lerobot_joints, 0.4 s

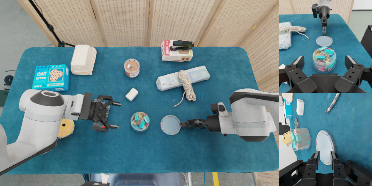R joints -11 28 -6 -136 65 113 -118, 413 -205 36, -1 84 -53, 1 -53 -84, 24. L joints -1 9 8 -146 -73 111 107, 410 107 144, 1 -88 -47, -100 -2 1, 85. Camera 281 9 759, 36 2 -93, 8 -100 0
{"right_j1.pos": -11.4, "right_j2.pos": 27.5, "right_j3.pos": -6.3, "right_j4.pos": -135.6, "right_j5.pos": 64.6, "right_j6.pos": 113.3, "right_j7.pos": -118.5, "right_grip.pos": 28, "left_j1.pos": -1.3, "left_j2.pos": 8.6, "left_j3.pos": 8.2, "left_j4.pos": -145.7, "left_j5.pos": -72.6, "left_j6.pos": 111.2, "left_j7.pos": 107.4, "left_grip.pos": 100}

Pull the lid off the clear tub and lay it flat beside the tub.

{"right_j1.pos": -11.8, "right_j2.pos": 27.5, "right_j3.pos": -7.2, "right_j4.pos": -135.1, "right_j5.pos": 63.8, "right_j6.pos": 112.1, "right_j7.pos": -118.2, "right_grip.pos": 27, "left_j1.pos": -1.3, "left_j2.pos": 8.6, "left_j3.pos": 8.3, "left_j4.pos": -145.7, "left_j5.pos": -72.5, "left_j6.pos": 111.3, "left_j7.pos": 107.3, "left_grip.pos": 100}
